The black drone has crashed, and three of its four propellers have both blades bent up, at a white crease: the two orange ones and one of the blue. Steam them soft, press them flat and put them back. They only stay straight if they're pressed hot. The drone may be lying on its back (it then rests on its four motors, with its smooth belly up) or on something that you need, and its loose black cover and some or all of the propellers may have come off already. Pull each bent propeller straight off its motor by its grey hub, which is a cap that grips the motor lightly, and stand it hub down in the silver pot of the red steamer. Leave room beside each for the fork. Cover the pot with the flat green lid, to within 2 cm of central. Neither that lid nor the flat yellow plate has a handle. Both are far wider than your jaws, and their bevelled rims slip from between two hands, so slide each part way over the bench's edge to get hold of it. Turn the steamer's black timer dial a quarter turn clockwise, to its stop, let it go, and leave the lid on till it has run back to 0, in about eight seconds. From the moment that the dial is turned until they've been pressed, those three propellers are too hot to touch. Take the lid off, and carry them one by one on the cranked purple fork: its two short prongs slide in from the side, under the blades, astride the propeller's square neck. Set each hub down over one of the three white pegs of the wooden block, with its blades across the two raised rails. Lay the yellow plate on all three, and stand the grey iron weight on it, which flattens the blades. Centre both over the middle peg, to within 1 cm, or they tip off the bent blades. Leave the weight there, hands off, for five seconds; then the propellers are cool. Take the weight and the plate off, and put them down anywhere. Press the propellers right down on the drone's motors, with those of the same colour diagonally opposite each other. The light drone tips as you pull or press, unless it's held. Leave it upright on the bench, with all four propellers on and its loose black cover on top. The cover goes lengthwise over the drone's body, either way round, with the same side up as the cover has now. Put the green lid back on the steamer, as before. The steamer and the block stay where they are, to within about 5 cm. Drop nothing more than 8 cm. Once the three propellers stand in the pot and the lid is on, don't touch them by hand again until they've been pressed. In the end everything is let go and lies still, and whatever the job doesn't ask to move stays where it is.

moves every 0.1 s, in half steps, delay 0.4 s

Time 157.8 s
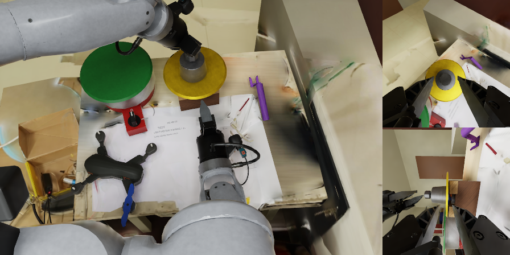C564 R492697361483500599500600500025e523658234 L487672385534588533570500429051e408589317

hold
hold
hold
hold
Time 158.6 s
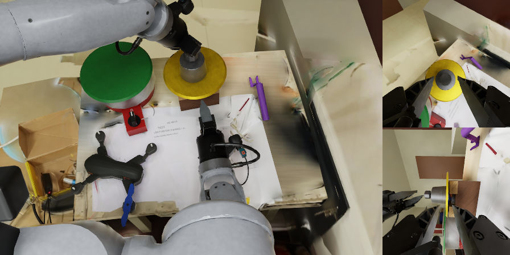C564 R492697361483500599500600500025e523658234 L487672385534588533570500429051e408589317

hold
hold
hold
hold
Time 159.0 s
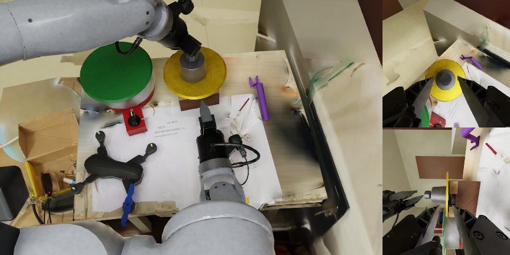C564 R492697361483500599500600500025e523658234 L487672385534588533570500429051e408589317

hold
hold
hold
hold
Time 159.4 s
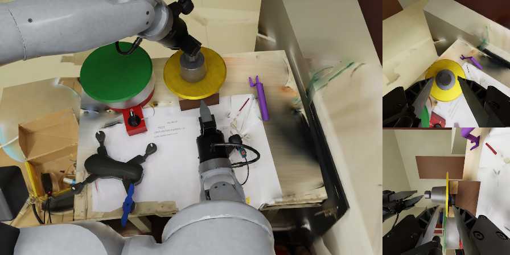C564 R492697361483500599500600500025e523658234 L487672385534588533570500429051e408589317

hold
hold
hold
L500508500
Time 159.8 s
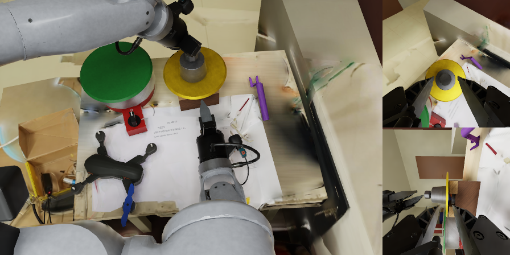C564 R492697361483500599500600500025e523658234 L487672385534588533570500429051e408589317

L500514500
L498526500
L498534500
L498536498
L500532498
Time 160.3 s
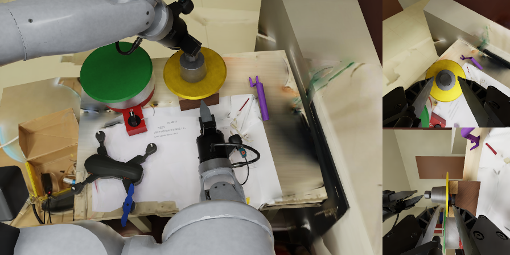C564 R492697361483500599500600500025e523658234 L487673385534588533570500429051e408590317

L500524498
L500518498
L500510498498500500460
L500506498498500500460
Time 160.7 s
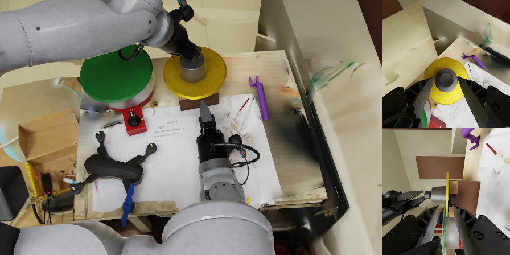C564 R492697361483500599500600500025e523658234 L487679385534588533570500429051e409593317

L498504500500500502462
L498504500500500502469
L498504500500500500469
L498504500500500500469
